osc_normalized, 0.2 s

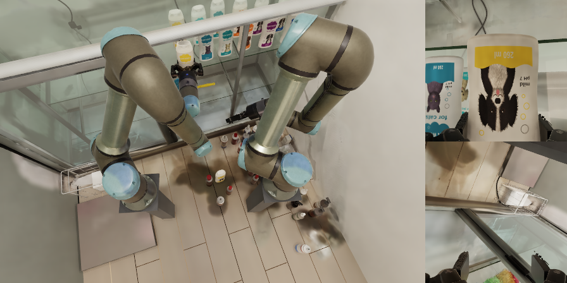R 371 -131 632, 7 79 -61, -54 55 64, 69. L 549 74 880, 98 6 -20, -6 100 2, 71. Camera -210 6 1642, 41 -3 -91, -7 -100 0

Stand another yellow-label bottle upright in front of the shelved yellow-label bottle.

[0.000, 0.000, 0.000, 0.000, 0.000, 0.000, -0.56, -0.005, -0.001, -0.004, 0.006, 0.001, -0.002, 0.29]
